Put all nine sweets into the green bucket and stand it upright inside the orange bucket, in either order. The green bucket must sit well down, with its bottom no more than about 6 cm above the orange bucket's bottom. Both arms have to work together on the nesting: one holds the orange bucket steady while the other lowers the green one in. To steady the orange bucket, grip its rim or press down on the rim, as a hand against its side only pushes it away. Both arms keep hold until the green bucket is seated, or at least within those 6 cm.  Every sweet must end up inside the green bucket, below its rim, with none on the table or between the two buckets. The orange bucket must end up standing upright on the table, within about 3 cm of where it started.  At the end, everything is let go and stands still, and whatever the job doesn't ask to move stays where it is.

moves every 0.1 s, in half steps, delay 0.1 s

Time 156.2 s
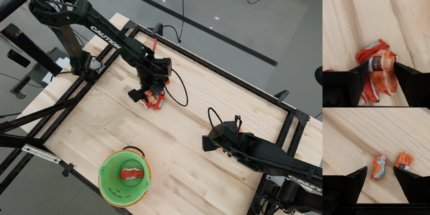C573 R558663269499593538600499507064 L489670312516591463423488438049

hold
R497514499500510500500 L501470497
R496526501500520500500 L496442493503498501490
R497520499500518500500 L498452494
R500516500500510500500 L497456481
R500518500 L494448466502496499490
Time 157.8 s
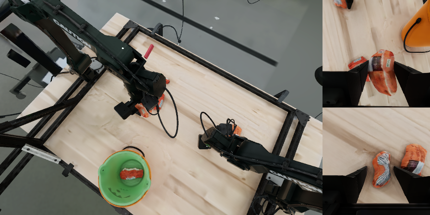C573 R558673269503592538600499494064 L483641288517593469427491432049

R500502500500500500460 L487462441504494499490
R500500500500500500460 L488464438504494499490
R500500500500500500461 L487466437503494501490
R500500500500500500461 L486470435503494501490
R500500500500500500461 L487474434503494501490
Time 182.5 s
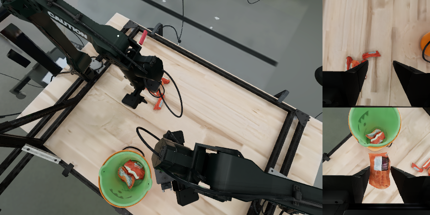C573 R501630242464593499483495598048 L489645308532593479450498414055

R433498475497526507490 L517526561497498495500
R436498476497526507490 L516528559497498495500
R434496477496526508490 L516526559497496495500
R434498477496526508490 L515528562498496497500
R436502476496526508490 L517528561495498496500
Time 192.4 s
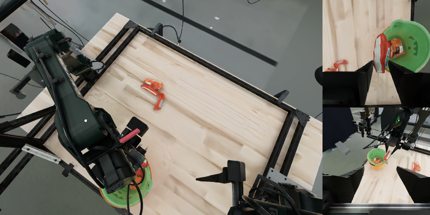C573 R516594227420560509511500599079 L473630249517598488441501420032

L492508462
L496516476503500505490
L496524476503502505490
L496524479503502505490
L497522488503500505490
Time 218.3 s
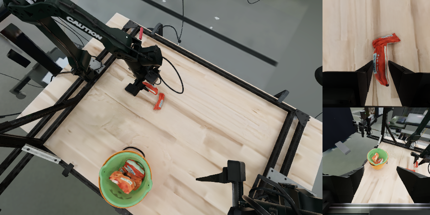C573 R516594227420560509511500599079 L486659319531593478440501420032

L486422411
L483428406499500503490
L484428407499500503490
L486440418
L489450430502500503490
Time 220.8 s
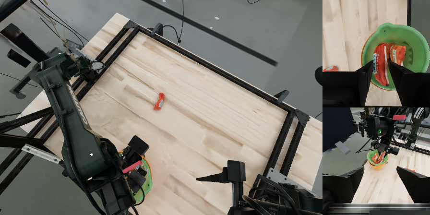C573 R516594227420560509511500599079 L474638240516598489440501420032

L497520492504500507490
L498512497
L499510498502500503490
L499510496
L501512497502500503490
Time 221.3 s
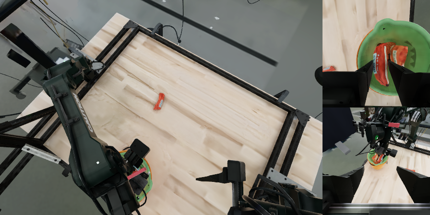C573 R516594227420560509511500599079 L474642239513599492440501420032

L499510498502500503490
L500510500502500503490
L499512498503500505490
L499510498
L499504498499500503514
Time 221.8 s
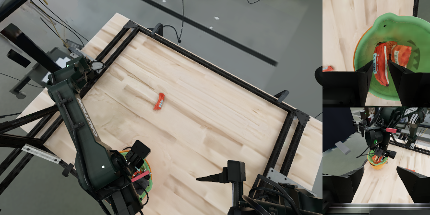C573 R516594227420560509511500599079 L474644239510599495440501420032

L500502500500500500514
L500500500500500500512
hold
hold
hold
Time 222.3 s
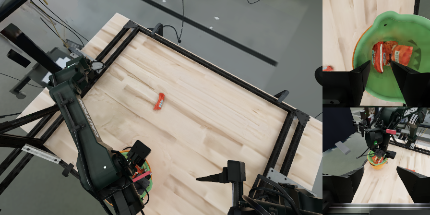C573 R516594227420560509511500599079 L473645239509599494440501420044

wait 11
L501468502496502493500
L502438503488502486500
L511426527487508484512
L516432549488514486512
L522462565494522492507
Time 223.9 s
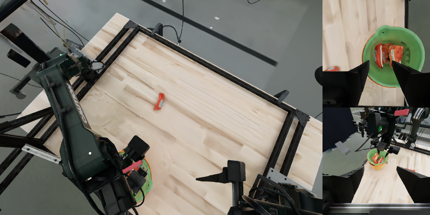C573 R516594227420560509511500599079 L476632244517597486436500423055

L522484565498526497500
L521500568501530502500
L521502568501530502500
L523506567500530500500
L520510566500532500500
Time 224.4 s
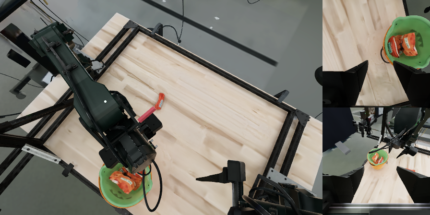C573 R516594227420560509511500599079 L482629261513597480419499441056

L522516565498532501500
L522518565498530501500
L521522563498530501500
L519526562497532499500
L518532560497532499500
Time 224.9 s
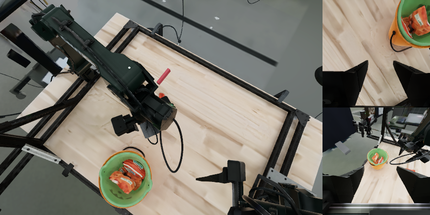C573 R516594227420560509511500599079 L487634277506597476406497465056

L520538559497530499500
L518542555497530499500
L518544553497530499500
L516546549496532498500
L515550548494532499500
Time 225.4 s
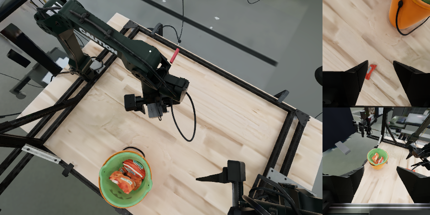C573 R516594227420560509511500599079 L492644291499596471401496490056

L515554548494530499500
L514554543494528499500
L508534526497518499500
L506530523497518499500
L507530522496518498500
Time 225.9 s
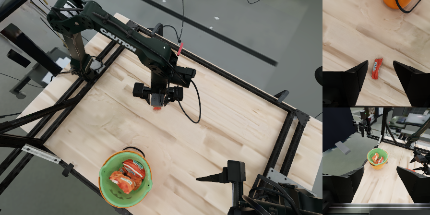C573 R516594227420560509511500599079 L494654300493594468401497511056

L507530522497516499500
L505524518497516499500
L504520514496516501500
L503518512494514499500
L503512508497508499500
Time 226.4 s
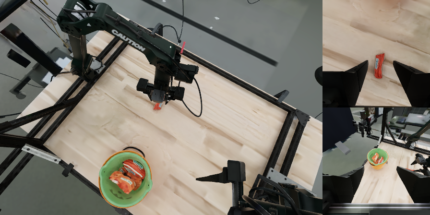C573 R516594227420560509511500599079 L496660305489593465403499526056

L500508507500506500500
L502510506499508498500
L502510506497508499500
L500510507498506501500
L501508504500506500500
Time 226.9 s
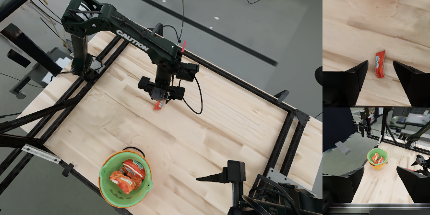C573 R516594227420560509511500599079 L496662307488593464405499531056

L501508504499506498500
L503506505497506499500
L501506504
hold
hold
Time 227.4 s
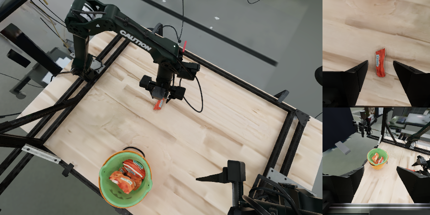C573 R516594227420560509511500599079 L497663308487592464406500534056

hold
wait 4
L501514502
L499526503
L498530501
L501526502
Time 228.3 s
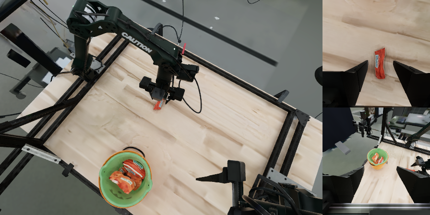C573 R516594227420560509511500599079 L496667308487592464406500534056

L502522499
L503512501
L500510500
L500512500
L500512500
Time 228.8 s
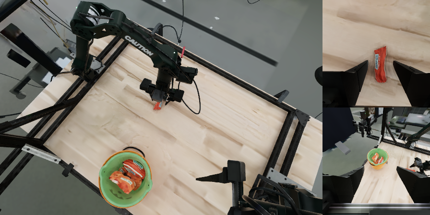C573 R516594227420560509511500599079 L496671308487592464406500534056

L501510502
L500508500
L500510500
L501508502
L500504500502500499460
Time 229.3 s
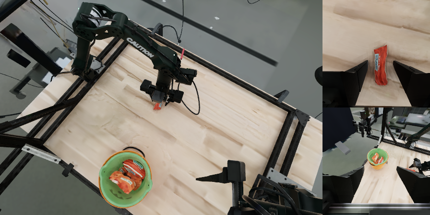C573 R516594227420560509511500599079 L496674308487592464406500534056

L500500500502500499460
L499500498500502500460
L501500502500500500472
L503500501500500500472
L501502502500500500472
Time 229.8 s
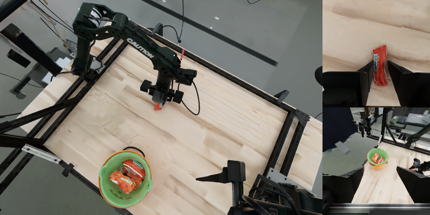C573 R516594227420560509511500599079 L496674308487592464406500534029

hold
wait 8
L499470498502490499490
L497440495503482498490
L490414471502472496490
L483404449502468496490
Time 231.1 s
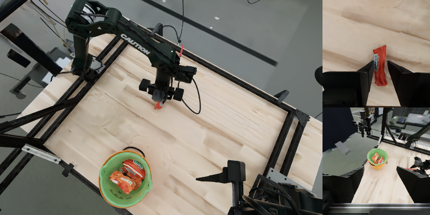C573 R516594227420560509511500599079 L496664306492593465403501524028

L477408429499464496490
L473416420499464496490
L470422415498466497490
L470420415498464497490
L473434424496464498490
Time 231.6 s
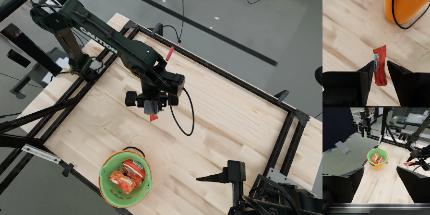C573 R516594227420560509511500599079 L490643286506593465400504494028

L476448432495464496490
L479460440495464496490
L479464440495466496490
L479470440493466497490
L478472435491466497490
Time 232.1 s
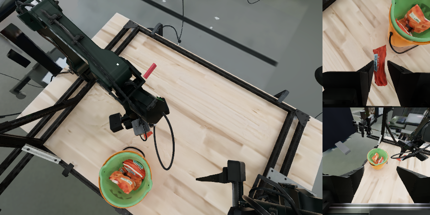C573 R516594227420560509511500599079 L484634270520592466407507463028

L478480435489466495490
L478480435489466495490
L477486433489466498490
L477490433489466498490
L477494433488466496490
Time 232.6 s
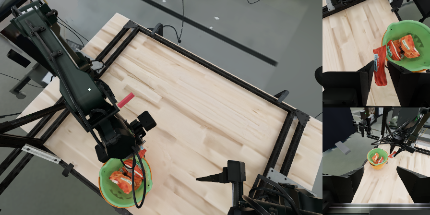C573 R516594227420560509511500599079 L478630253534588467422506437028

L477498433485468496490
L478506435485468496490
L479512437486472497490
L486506461492482498490
L491514472498490504490
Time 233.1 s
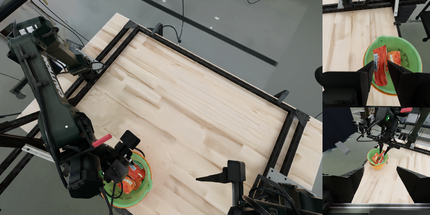C573 R516594227420560509511500599079 L473633238545584468440502420028

L492520474499492506490
L489522476501494504490
L492520484502496506490
L496518491504498507490
L498518494504498507490
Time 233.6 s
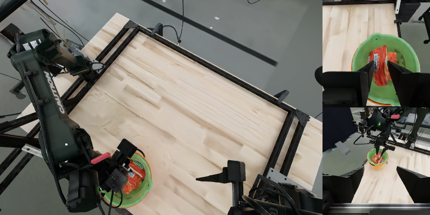C573 R516594227420560509511500599079 L472638234542586472444501417028

L497510495
L498508497501500504490
L498510497
L498510497502502503490
L499508498
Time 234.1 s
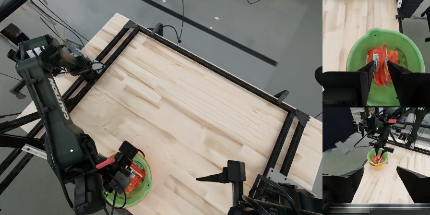C573 R516594227420560509511500599079 L471641234540588474444501417028

L501506497502500503490
L499508498502500506490
L499508498
L497504499501500502514
L500500500500500500512
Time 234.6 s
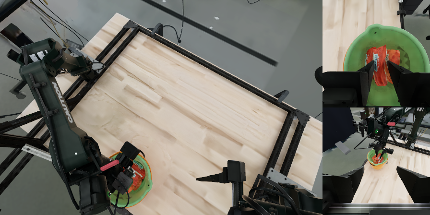C573 R516594227420560509511500599079 L471644234537590476444501417029

L499496498500500500510
hold
hold
hold
hold
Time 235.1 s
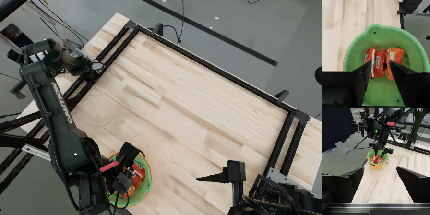C573 R516594227420560509511500599079 L471643234537590476444501417039

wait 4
L499472503494506499500
L497446509489512495500
L484422527487520492500
L474416541485522488500
L466420557483522489500
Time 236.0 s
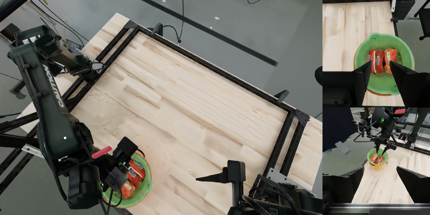C573 R516594227420560509511500599079 L469629238538586465435497424039

L461428564482522488500
L457434569484522487540
L457438572486522486540
L458438574484520484527
L458438574484520484508
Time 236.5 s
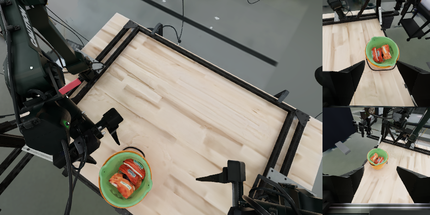C573 R516594227420560509511500599079 L459611255539575446422495438078

L458438574484520484500
L456438575483520482500
L456440575483518482500
L456440575483518482500
L472464545491510489500
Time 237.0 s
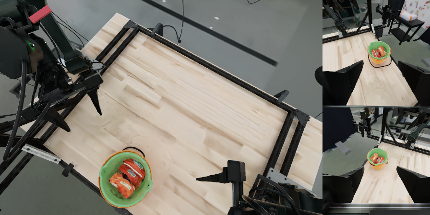C573 R516594227420560509511500599079 L449595273539559429412499452079

L490490514
hold
hold
hold
hold
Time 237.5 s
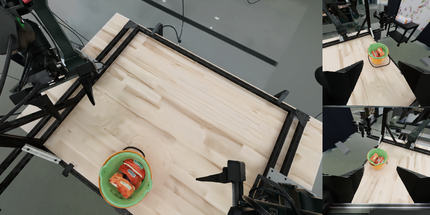C573 R516594227420560509511500599079 L447593275538558428412500453079

hold
hold
hold
hold
hold
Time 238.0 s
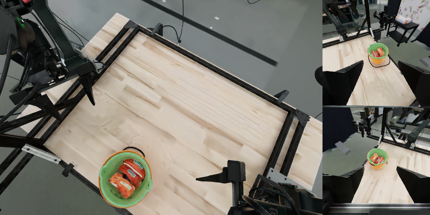C573 R516594227420560509511500599079 L447593275538558428412500453079

hold
hold
hold
hold
hold
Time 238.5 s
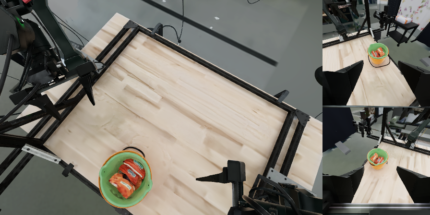C573 R516594227420560509511500599079 L447593275538558428412500453079

done
